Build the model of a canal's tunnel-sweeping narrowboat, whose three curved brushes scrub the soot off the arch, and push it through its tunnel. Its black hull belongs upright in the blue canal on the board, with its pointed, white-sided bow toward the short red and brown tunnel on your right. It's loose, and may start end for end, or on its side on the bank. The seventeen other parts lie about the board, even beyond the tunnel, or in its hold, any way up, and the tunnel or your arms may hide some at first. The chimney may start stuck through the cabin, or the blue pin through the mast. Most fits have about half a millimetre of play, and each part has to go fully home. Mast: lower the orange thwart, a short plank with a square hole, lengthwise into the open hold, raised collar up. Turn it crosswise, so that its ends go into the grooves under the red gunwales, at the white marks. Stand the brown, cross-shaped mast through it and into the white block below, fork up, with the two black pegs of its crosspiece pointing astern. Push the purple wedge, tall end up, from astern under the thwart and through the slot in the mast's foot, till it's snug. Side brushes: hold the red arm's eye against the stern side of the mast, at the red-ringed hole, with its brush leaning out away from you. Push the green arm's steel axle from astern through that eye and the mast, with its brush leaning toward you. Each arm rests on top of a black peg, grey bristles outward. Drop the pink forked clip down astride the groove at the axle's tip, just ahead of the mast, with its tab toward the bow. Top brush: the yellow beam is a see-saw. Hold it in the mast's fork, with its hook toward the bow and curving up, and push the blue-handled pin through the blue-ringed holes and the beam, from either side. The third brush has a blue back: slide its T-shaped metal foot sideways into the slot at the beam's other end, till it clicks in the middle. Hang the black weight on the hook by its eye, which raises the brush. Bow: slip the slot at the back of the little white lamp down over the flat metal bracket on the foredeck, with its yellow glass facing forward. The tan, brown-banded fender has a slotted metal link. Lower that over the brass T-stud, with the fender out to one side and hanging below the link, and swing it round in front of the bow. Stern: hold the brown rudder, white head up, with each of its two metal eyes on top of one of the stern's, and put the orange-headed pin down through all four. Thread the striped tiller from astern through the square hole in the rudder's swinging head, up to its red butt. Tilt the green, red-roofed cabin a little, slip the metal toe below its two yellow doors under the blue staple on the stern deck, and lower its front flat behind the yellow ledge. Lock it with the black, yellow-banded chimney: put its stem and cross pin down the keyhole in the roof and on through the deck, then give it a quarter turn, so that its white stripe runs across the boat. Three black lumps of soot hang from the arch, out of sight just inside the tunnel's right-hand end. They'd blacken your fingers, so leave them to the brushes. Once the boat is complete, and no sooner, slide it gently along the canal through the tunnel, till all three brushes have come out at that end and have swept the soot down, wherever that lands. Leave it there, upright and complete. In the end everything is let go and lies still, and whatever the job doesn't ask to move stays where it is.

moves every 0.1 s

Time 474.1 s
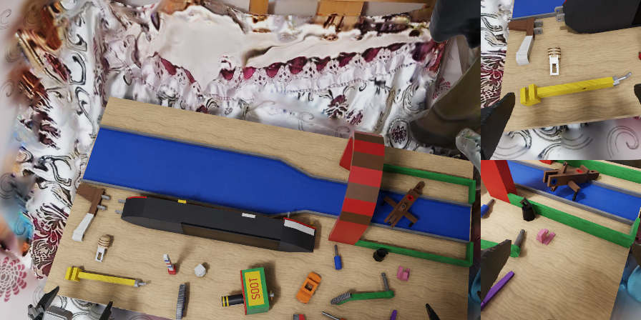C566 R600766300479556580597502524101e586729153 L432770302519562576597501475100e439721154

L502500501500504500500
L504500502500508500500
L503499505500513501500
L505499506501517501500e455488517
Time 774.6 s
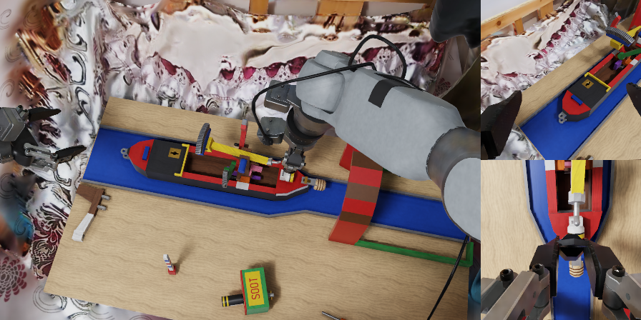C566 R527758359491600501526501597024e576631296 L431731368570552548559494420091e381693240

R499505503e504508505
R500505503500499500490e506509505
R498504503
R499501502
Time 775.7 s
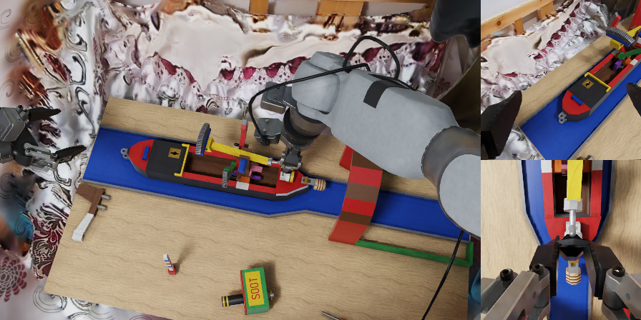C566 R526761361491600501525501597024e576635298 L431731368570552548559494420091e381693240

hold
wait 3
R499502500
R498503500
R497505501500500501490
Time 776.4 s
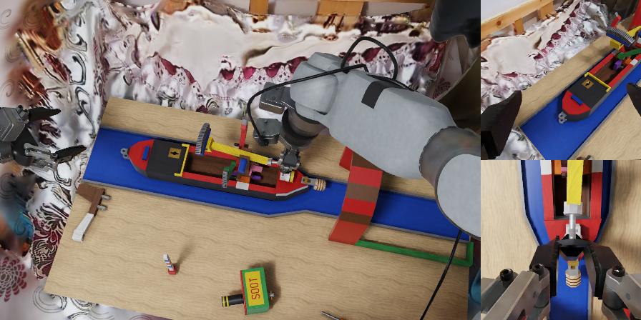C566 R525761361491600501525501597024e576635298 L431731368570552548559494420091e381693240

R497506501
R497507501501500503490
R496506501501500505490e515507502
R497507499501501506490e519508502
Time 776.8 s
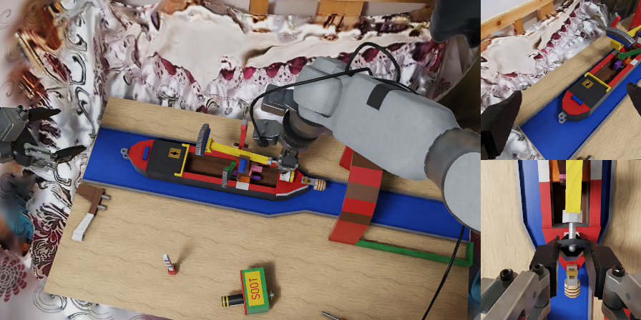C566 R524764362486599503525501597024e579637299 L431731368570552548559494420091e381693240

R496507499502500506490
R495507498502500508490
R495507499502500510490
R497507499502500511490
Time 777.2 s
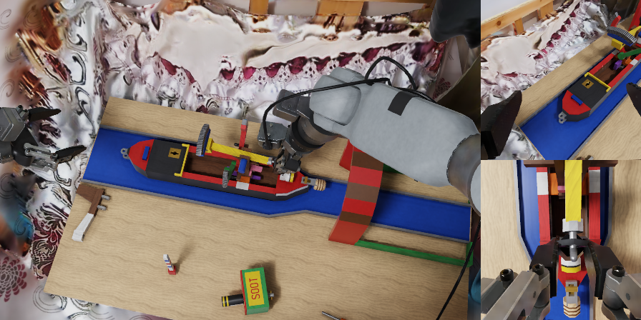C566 R522766363473596506525500597024e587640299 L431731368570552548559494420091e381693240

R497507498502500510490
R498505497501500506490e521512499
R497505497501500507490e523515499
R495505499502500510490
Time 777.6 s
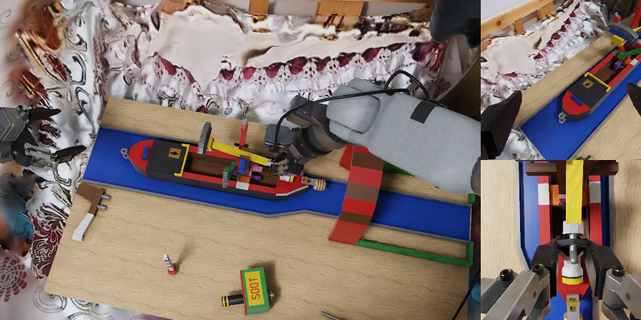C566 R520767363462592509525501597024e596645299 L431731368570552548559494420091e381693240

R499506498501500508490
R499505498501500506490
R497503499502500507490
R500503499501500505490e514510498
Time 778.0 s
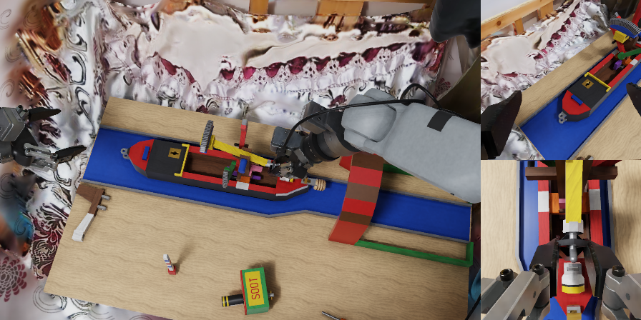C566 R520769363453588511525501597024e602649298 L431731368570552548559494420091e381693240

R501502498e508506499
hold
hold
hold
R501501499500500500515
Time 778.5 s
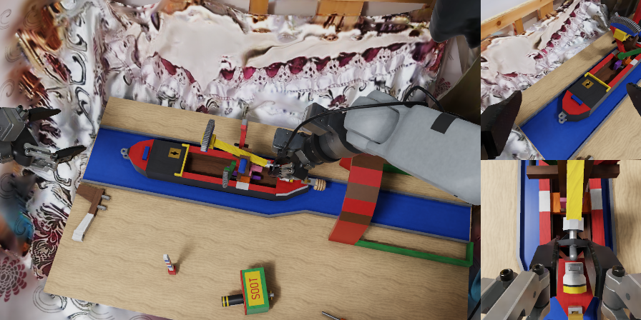C566 R519769362452587511524501597024e603650298 L431731368570552548559494420091e381693240

R501501499500500500515
R500501499500500500513
R500500500500500500505
hold
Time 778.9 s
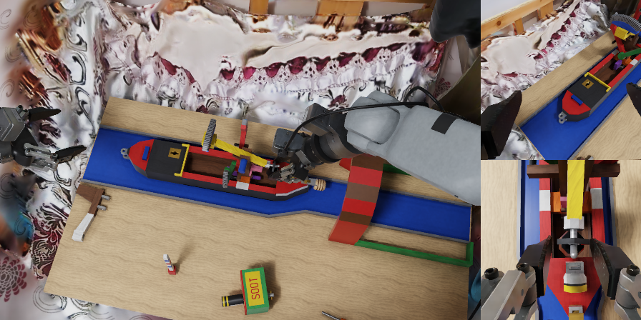C566 R520769362452587511525501597037e604650298 L431731368570552548559494420091e381693240

hold
hold
R502496500
R504492499
R507486499
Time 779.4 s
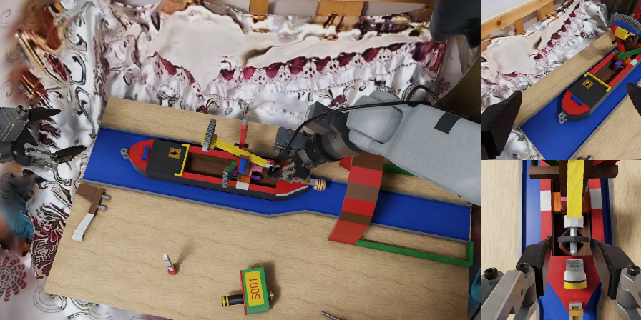C566 R520767362452587511524502597037e605649297 L431731368570552548559494420091e381693240

R509483499
R509484499
R507487499
R504493499
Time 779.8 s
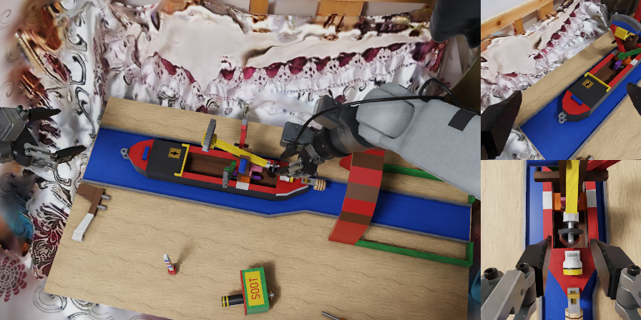C566 R523761362452587511524501597037e607646294 L431731368570552548559494420091e381693240

R502498500e505502498
R502501500e504503499
hold
hold
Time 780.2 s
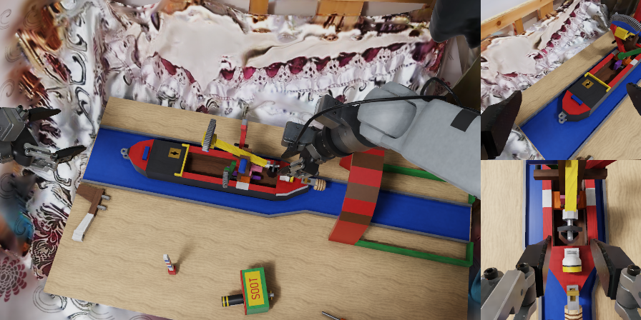C566 R523761362452587511524501597037e608646294 L431731368570552548559494420091e381694240

hold
R503493499 L504503500503503502500
R507487499502500501500 L508506500505506503500
R515477497506500503500 L514509499507509504500
R520473494508500504500 L515511499508510506500
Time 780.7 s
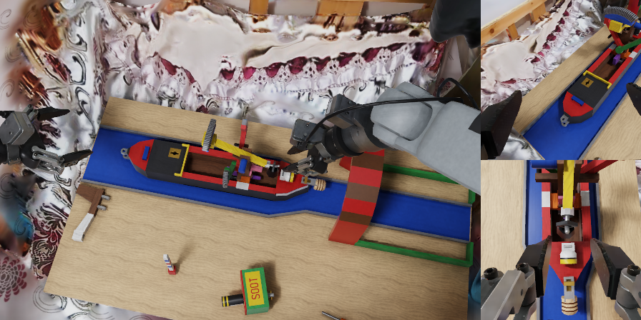C566 R527755361450585515525497597037e614644289 L434734368572553545551504414091e382696242

R518474493507499504500 L515510499507509505500
R517475491507499504522e533499472 L515509500507508504488
R521474491508499504522e536502468 L516511499507508505488
R522472491508500505516 L518512498507509505491
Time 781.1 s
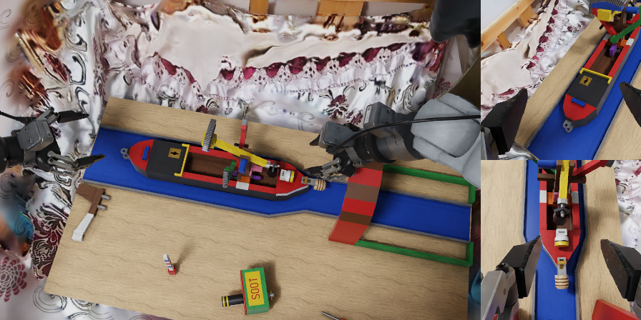C566 R536745359445580524524488596057e627642278 L440738368573554542540516410081e383698245

R511481494505499503505 L513506498504506503500
R514483493504499503522 L513507499504505503477
R519478491506499503521 L516510499507507504477
R526474491507501504515 L523514497508509505483
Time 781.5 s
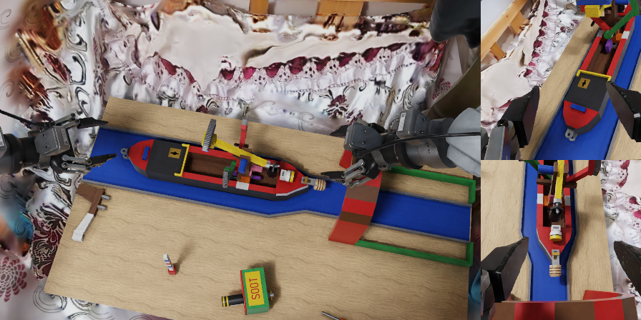C566 R543736357441575530524482595078e636643267 L446742368574555540530526408059e384701247

R513483493504500503500e519509476 L515510498504506503495
R514484493504499503511e519513476 L515509497504506503475
R519478491506499503511 L517512499506508504476
R525473491508500504508 L522514498507509505483
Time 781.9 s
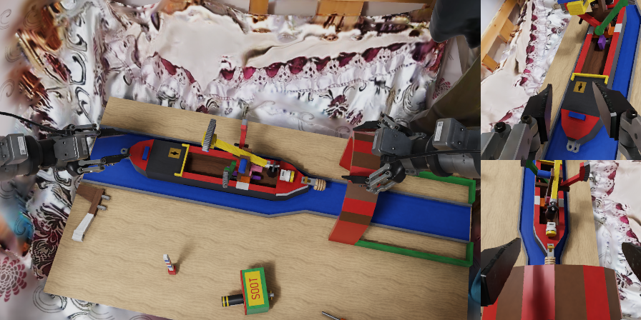C566 R551728354437570535525476594089e645647255 L453747367574556536519535408036e386703250

R514483494505500503500 L515509498504506503495
R515484493504500503500 L514508498505506503475
R520479491506499503500 L518512499507507504476
R526474492508500504500 L524515498507509505484e508514508
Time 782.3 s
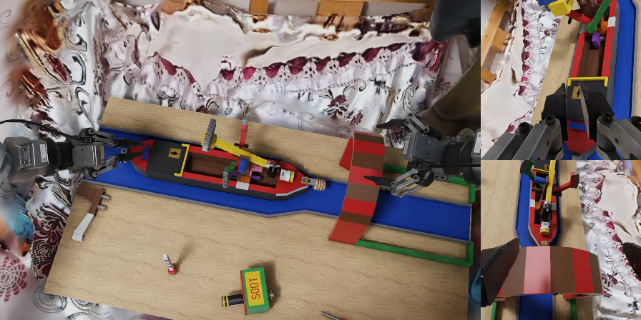C566 R559720351434564539525470592090e651653244 L459752367574558534508543410011e388706252

R515483494505500503500e512522476 L516509497504506503500e506511506
R513485495505500503500e510523479 L519510498506507503491
R515482493506499504500 L524517499509510506491
R513485495505500503500 L524514497506509504500
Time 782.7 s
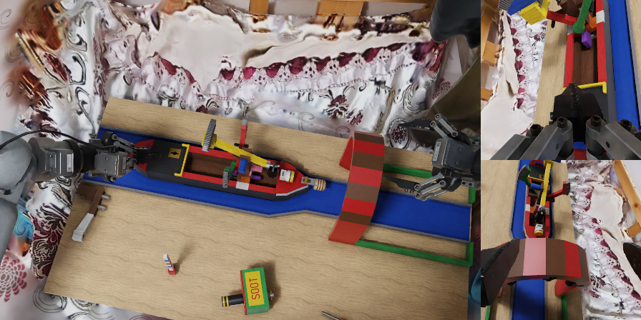C566 R566714349431558544527464590090e655661234 L468757366574560531494551414000e391710256

R505492499 L523513498507509504500
R499497499 L525517500510511506500
L522513498506508504500
L521513499506508505500
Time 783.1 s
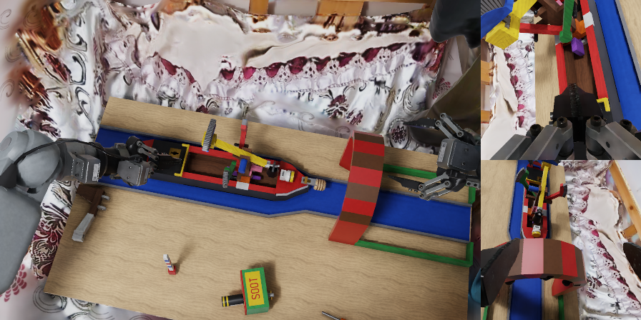C566 R566713348431557544527463589090e656663233 L476763366573563528480559422000e395714260

L523516502510511507500
L530520500511514507500
L527520501511514507500e518515514
L524518503511513507500e518514514
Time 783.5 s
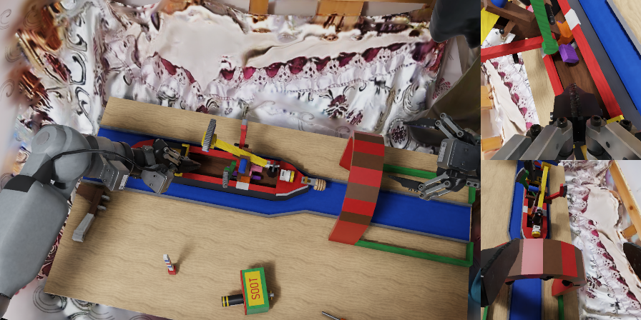C566 R566713348431557544527463589090e656663233 L486771367570567525459566438000e400718265

L521515503510512506500
L512510502506507504500
L510507503502502501500
L509508503
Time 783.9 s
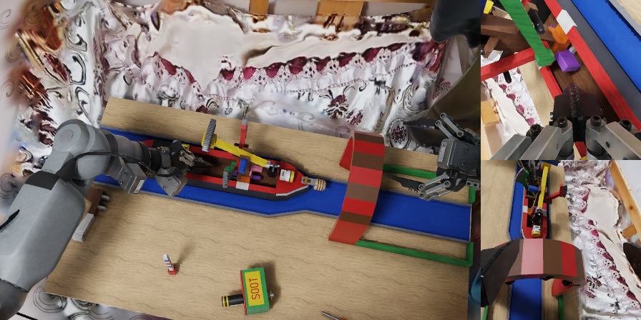C566 R566713348431557544527463589090e656663233 L492776368569568524451569447000e404721269

L510509502
L507508501
L504507501
L504506500
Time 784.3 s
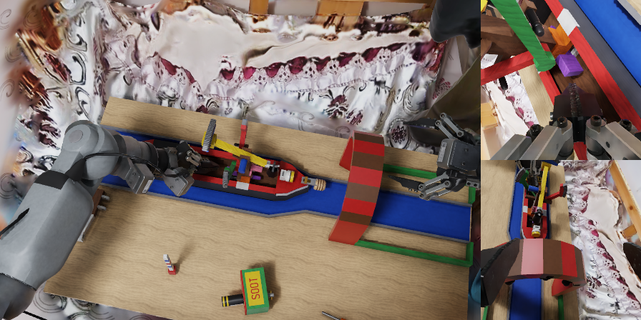C566 R566713348431557544527463589090e656663233 L494778369569568524451569447000e406722270

L504506500
L505506500e501497504
L504506500e501496504
L503505501
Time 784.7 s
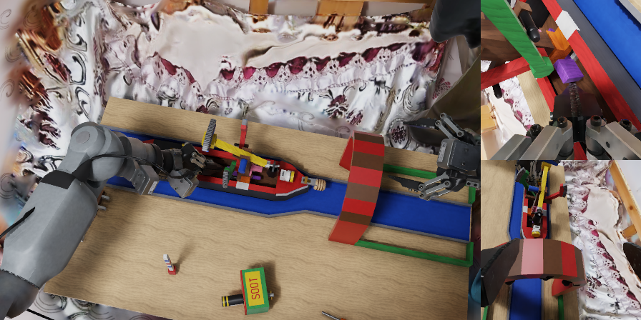C566 R566713348431557544527463589090e656663233 L496780369569568524451569447000e406722271

L501503502
hold
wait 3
L501499500
L503500499
